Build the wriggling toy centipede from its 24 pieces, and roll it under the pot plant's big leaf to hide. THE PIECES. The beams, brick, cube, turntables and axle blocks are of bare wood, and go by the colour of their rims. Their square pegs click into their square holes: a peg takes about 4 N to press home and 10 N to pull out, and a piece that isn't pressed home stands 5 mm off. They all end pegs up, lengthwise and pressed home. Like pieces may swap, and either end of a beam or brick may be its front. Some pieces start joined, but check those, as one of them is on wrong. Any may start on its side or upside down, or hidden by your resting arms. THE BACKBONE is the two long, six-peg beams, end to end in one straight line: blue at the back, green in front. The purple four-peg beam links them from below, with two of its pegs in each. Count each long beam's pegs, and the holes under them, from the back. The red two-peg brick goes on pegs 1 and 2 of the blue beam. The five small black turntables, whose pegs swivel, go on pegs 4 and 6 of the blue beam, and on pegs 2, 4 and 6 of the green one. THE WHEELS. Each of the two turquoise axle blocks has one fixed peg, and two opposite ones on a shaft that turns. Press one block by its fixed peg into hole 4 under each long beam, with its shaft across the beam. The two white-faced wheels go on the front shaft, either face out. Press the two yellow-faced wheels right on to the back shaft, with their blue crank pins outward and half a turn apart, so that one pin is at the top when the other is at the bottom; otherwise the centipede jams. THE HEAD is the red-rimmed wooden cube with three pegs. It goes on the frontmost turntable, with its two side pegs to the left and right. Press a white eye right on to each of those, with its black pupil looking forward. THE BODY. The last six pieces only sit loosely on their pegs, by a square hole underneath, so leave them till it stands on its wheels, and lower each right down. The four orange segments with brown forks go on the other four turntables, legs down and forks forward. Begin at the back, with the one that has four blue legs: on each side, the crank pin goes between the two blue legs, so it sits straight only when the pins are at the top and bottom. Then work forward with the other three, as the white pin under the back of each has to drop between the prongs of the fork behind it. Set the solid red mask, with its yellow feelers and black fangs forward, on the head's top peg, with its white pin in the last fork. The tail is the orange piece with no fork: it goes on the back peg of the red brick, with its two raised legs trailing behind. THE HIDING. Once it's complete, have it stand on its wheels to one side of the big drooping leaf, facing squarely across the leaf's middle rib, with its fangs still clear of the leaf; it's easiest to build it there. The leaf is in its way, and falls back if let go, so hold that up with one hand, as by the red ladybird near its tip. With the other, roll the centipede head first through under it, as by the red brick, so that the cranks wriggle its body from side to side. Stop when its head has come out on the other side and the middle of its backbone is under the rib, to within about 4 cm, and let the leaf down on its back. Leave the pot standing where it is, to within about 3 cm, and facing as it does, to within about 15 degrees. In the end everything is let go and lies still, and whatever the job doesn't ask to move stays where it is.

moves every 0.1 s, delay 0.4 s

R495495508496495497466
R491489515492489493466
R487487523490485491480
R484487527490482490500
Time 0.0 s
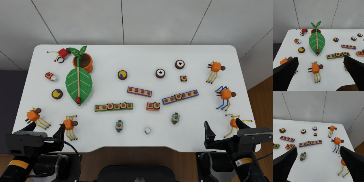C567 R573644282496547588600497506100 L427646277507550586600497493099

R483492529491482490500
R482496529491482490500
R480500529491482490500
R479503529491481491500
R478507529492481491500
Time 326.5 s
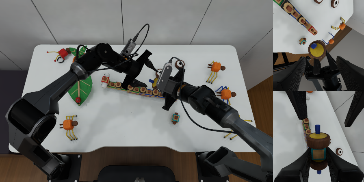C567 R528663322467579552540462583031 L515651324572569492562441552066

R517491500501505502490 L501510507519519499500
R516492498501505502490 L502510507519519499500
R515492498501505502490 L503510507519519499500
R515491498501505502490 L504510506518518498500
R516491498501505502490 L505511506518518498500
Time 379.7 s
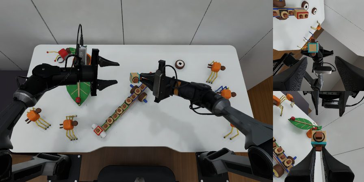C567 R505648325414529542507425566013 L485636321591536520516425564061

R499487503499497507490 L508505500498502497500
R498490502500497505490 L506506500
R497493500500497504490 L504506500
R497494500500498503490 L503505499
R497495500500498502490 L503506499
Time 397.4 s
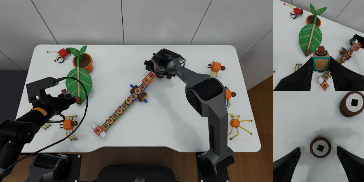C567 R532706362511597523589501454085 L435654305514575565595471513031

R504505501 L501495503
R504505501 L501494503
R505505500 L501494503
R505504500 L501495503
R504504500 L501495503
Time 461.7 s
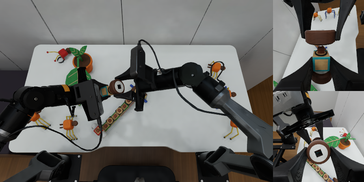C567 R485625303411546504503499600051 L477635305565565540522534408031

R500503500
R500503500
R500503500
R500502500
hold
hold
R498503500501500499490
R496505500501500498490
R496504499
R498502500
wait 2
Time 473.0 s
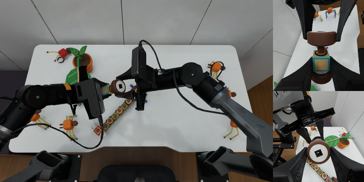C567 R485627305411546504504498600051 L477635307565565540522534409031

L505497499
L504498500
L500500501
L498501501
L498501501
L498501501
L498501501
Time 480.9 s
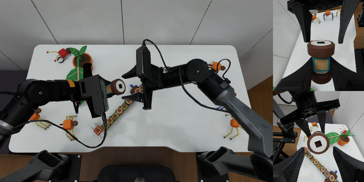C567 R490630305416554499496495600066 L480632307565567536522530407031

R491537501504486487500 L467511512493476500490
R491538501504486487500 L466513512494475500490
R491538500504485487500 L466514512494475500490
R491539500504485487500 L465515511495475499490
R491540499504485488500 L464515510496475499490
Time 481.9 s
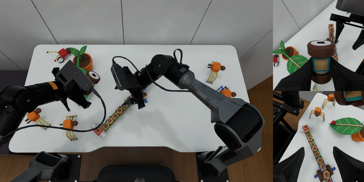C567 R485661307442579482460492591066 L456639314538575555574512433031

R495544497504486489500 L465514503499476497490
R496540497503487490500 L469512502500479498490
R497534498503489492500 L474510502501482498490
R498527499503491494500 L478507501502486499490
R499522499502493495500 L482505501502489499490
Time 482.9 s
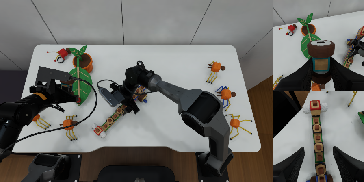C567 R482689304470592474433499574066 L434649313512577563598501480031

R498512501502496498500 L492501501502494500490
R498511501502497498500 L493501501502495500490
R498507502501497499500 L494500502502497501490
R498505502 L495499502502499502490
R498503502 L497499502
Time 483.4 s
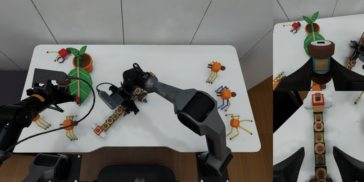C567 R482693304473593473430501571066 L432650313509576564599499486031

R498502502 L497499502
R498502502 L497499502
R498503502 L498499502
R498503502 L498499502
R499503502 L498499502
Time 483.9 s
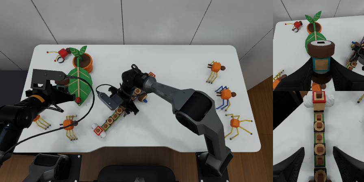C567 R482694304474593473429500570066 L431651313507576564599500489031

R499502502 L497499502
R499502502 L497499502
R499503502 L497499502
R499502502 L497499502
R499502502 L498499502
R499502502 L498499502
R499502502 L498499502
R499503502 L497499502
R499502501 L497499502
L497499502
L497499502
L498499502
L498499501
L498499501
L498500501
L498500501
L498500501
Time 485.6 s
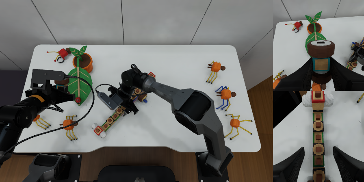C567 R482695304474593474429500570066 L430650313507576565599500489031

L498499501
R498508497 L498499501
R496515495500501499500 L498499501
R496517495 L498499501
R497518495 L498499501
R498516495 L498500501
R498514495 L498499501
R499510496 L498499501
R500509496 L498499501
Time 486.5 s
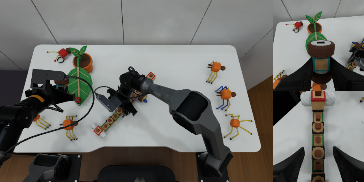C567 R480699303475593474428500569066 L430651313507576565599500489031

R499509496 L498499501
R499510495 L498499501
R498511495 L498499501
R499508495 L498499501
R500505496 L498499501
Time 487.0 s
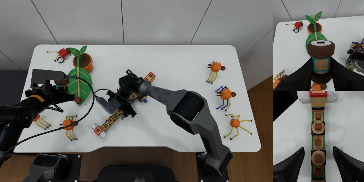C567 R480702303476594475428500569066 L430651313507576565599500489031

R500503496 L498499501
R500503497 L498499501
R501503497 L498499501
R501502497
R501502497
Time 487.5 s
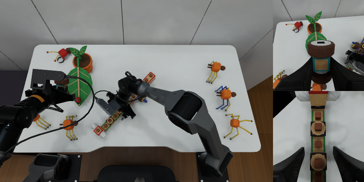C567 R479704302476594475428500569066 L430651313507576565599500489031

R501502497
R500502497
R501502497
R500502497
R500502498
R500501498
R500501498
R500501498
R500501498
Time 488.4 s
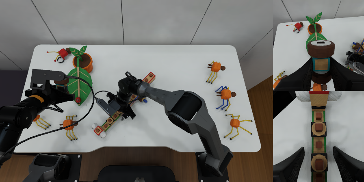C567 R479705302476594474428501570066 L430650313507575565599501489031

R500501498
hold
hold
hold
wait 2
R500500500500500500460
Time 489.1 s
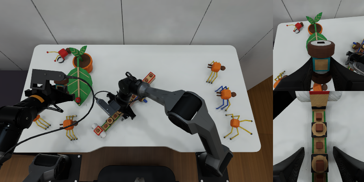C567 R479705301476593474429501570066 L430650313506575565599501489031

R500500500499500500460
R500500500500500500460
R500500500500500500468
R500500501500500500470
R501500501500500500470
R500500501500500500470
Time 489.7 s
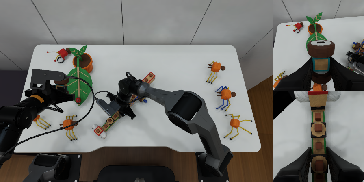C567 R479705301475593474429501570031 L430650313506575565599501489031

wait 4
R501486501499501500490
R502472501498503500490
R505464502495510500490
R507456504493517500490 L500501500
R507453508492522502490
R508455509491524502490
R510460507490524502490
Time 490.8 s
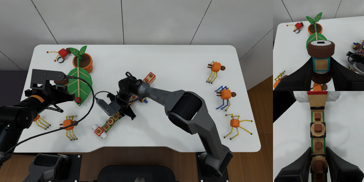C567 R480703299477593471430505571031 L430650313506575565599501489031

R511463504489523501490
R511465503489523501490
R512465503489523502490 L499500500
R511466503488523502490
R511467504488522502490 L499501500
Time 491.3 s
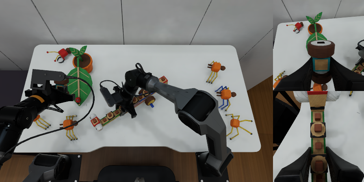C567 R483691302468589468455516588031 L430651313506575565599501489031

R511468503487522502490
R511469502487522501490
R511470501486522501490
R511470501486522502490
R510470501486522502490
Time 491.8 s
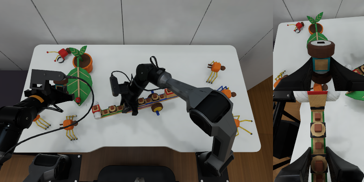C567 R487683304458584466483530594031 L429651313506575566599502490031

R510471501485522502490
R509471500485521502490
R510471500484521503490 L500501499
R509471500484521503490 L504503499497497495490
R509472500484521503490 L508506499494494490490
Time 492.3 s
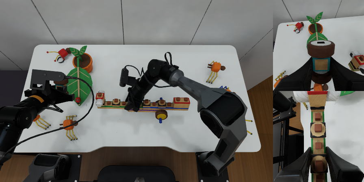C567 R491676305448578465511546588031 L430651313506575566599502489031

R508472500483521503490 L511508498491490485490
R508472500483521504490 L513511497489489482490
R508472501483521504490 L515511497488488481490
R508472501482521504490 L517511497487488481490
R507473501482520505490 L516510497486488481490
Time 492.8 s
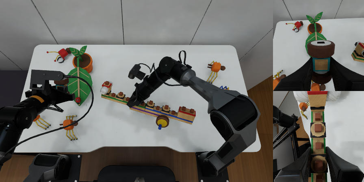C567 R495670307438572467534562571031 L431651313509576565600494494031

R507473501482520505490 L517509497486488481490
R507472500481520506490 L517508497486488481490
R507472500481520506490 L517508497485488482490
R507472501481520506490 L517508496485488482490
R506472501481519507490 L517507496485488482490
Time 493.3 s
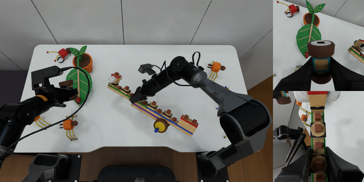C567 R498664309428564472549575545031 L437655311520581556594469512031

R506472502480519507490 L517507496484488482490
R506471502480519508490 L517506496484488483490
R506471502480518509490 L517505496484488483490
R506471501480518509490 L518504496484488483490
R506471502480518510490 L518503495483488483490
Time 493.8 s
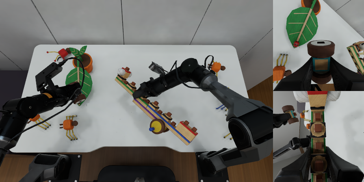C567 R501659311419556480554583514031 L444658310532583545580451534031

R506471502480518510490 L519503496483488483490
R506471503480517511490 L519502496482488484490
R506471504480517511490 L519501496482489484490
R506471505480517511490 L519500496482489484490
R506471505480517512490 L519500495482489484490
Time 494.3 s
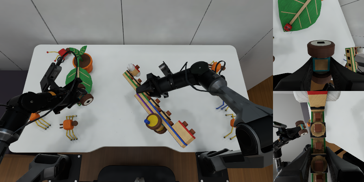C567 R504653313412546489547586481031 L450659309544582536560443557031

R506470505480517513490 L519499496482489484490
R507470506480517513490 L520498496482490484490
R506469506480517514490 L520497496481490484490
R506469505481516514490 L520496496481490484490
R498471503484513513490 L520495497481490484490
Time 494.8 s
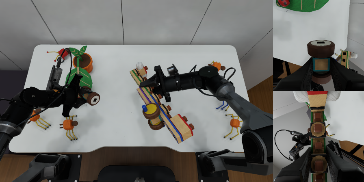C567 R507648315407536500532581451031 L457659308555578529536447577031

R491472500488510511490 L520495497481491484490
R491476499493506509490 L521494497480491484490
R493479497496503507490 L521493497480492484490
R496481497498500506490 L521492498480492484490
R497482497499500505490 L521491498480493484490
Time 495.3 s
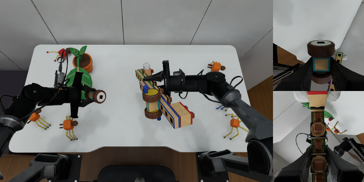C567 R509643318405528513511570429031 L463657308567571523511459591031

R497482497500500505490 L521490498480493484490
R497482497500500505490 L521490498479493484490
R497482497500500506490 L521489499479493484490
R497481497500499506490 L521488499479493484490
R497481497500499506490 L521487500479494483490
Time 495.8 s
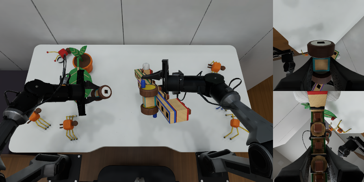C567 R507642318405527515508568427031 L470654310577561520491481598031

R497481496500499505490 L520487500479494483490
R497481496500499505490 L520487501479495483490
R497481496500499506490 L520486502478495483490
R497481497500499506490 L520485503478496483490
R497481497500499506490 L520485503478496483490
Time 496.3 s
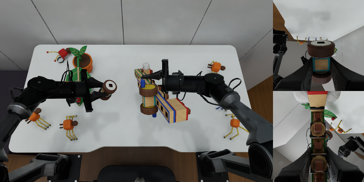C567 R507642318405527516507568427031 L476650312586548518476507597031

R497481497501499506490 L520485503478496484490
R497480497501499505490 L520485504478496484490
R497480497501499505490 L520485505479496483490
R497481497500499505490 L519486505480497484490
R497481497500499505490 L516488503484499487490
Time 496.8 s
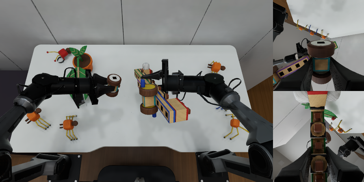C567 R507642318405526516507568427031 L481646315592535518469537588031

R497481497500499506490 L515491501488501490490
R497480497500499506490 L514493499492502493490
R497480497501499505490 L515494498493503494490
R497481497501499505490 L514495498494502494490
R497481497500499505490 L514496500494502494490
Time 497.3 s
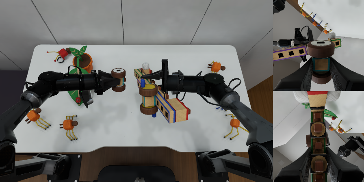C567 R507642318405526516507568427031 L486642320595524520469559575031

R497480497501499505490 L513497501494501495490
R497480497500499506490 L511497500494502496490
R497480497500499505490 L508497498496502497490
R497480497501499505490 L506497497497502497490
R497480497501499506490 L505498497497502497490
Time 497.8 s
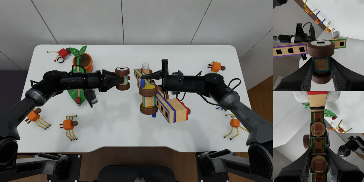C567 R507642318405526516507568427031 L490641320596520520472564572031

R497481497501499505490 L505498497497503497490
R497481497501499505490 L505498496497503497490
R498481497501499505490 L505498496497503498490
R498481498501500505490 L505498496498503498490
R498481498501500505490 L505497496498503497490
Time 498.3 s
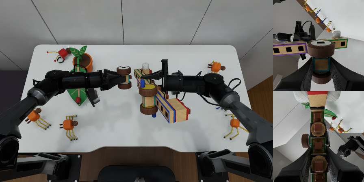C567 R507642318405526515507568427031 L491641321596519520472565571031

R498481498501499505490 L505498496498503497490
R498480497501499505490 L505498496498503498490
R497480497501499506490 L505498496498503498490
R497480497500499506490 L505498495498503498490
R497480497501499505490 L505498496498503498490
R498481497501499505490 L505498496498503498490
R497481497500499505490 L505498495498503498490
R497480497500499505490 L505498495498503498490
R498480497500499505490 L505498495498503498490
R498480497501499506490 L505498495498503498490
R498480497501499505490 L505498496498503498490
R498481497501499505490 L504498496498503498490
R498480497501499505490 L503498497498502498490
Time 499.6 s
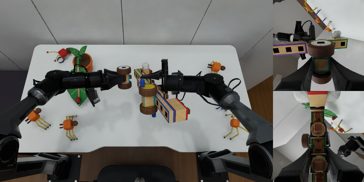C567 R507642318405526516506568427031 L491641321596519520472565570031

R498480497501499505490 L503498497498502498490
R498480497501499505490 L502498497499502498490
R498480497501499505490 L502498497499502498490
R498480497501499505490 L502498497499502498490
R498483497501499505490 L502498498
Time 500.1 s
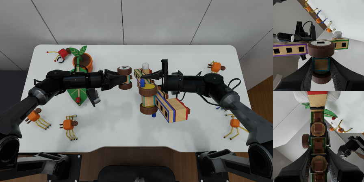C567 R507642318405526516506568427031 L491641321596519519473566570031

R498487498500499504490 L502498498
R498493499 L502498498
R499496499 L501498499
R499497499 L501499499
R499497499 L501498499
R499497499 L503499500
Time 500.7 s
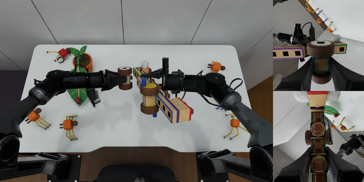C567 R506638317404523515504568427031 L492641320596519518474567570031

R499497499 L505500500
R499497499 L507501501500501498490
R499498500 L508501502500501497490
R500498500 L508501503
L507502503
L505501502
L503500501
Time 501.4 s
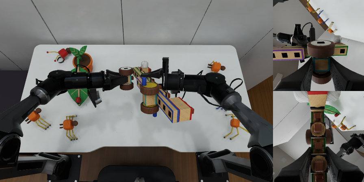C567 R506637317404522515504568427031 L493642321597517518475568569031

L502499501
hold
hold
hold
hold
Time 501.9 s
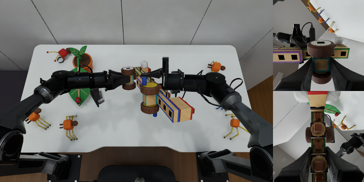C567 R506637317404522515504568427031 L495642321597516517476568569031

hold
hold
hold
hold
L501500501
L502500501500500501490
L502500501
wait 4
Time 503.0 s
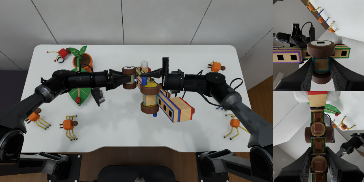C567 R506637317404522515504568427031 L496642322597516517476567570031

hold
hold
hold
L501500499
L502500500501500501490
L502500500
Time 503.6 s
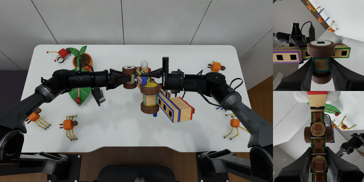C567 R506637317404522515504568427031 L496642322597516518476568570031

L502500500
L502501500
L503501500
L503501500
L503501500
L503501500
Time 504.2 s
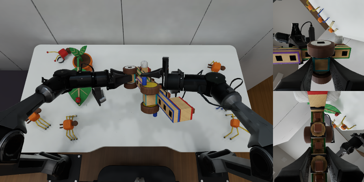C567 R506637317404522515504568427031 L496642322597517518475567570031

L503501500
L502501500
hold
hold
hold
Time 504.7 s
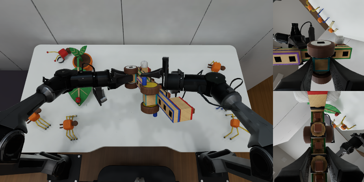C567 R506637317404522515504568427031 L497642322597517518475567570031

R497498496500498501490 L503501499
R494495492500496502490 L506502497499501499490
R493493489500495503490 L508502497
R491492487500494504490 L509502496
R490490484500493504490 L510503495499502500490
R488488481500492505490 L509503494
R489489482500492505490 L508503494
R489489482500492505490 L508503494
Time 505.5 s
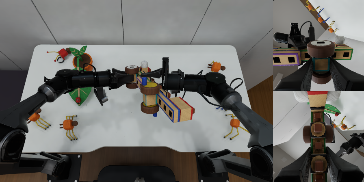C567 R506637317403522515504568427031 L499642322597517518475567570031

R492492487500494504490 L507502495
R494494490500496503490 L505502497
R495495492500497502490 L504502497500501500490
R495496493500497502490 L504502498
R496497495500498501490 L503501498
R498498497 L502501499
R499500499500500500490 L501501499501500500490
R500501501 L500501500
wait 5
L500501499500500500516
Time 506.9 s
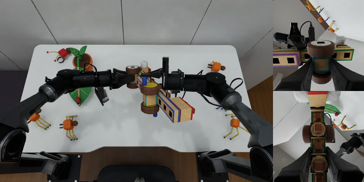C567 R506637317403522515504568427031 L499642322597517518475567570031

L500501499500500500516
L500501499499500500514
hold
hold
hold
hold
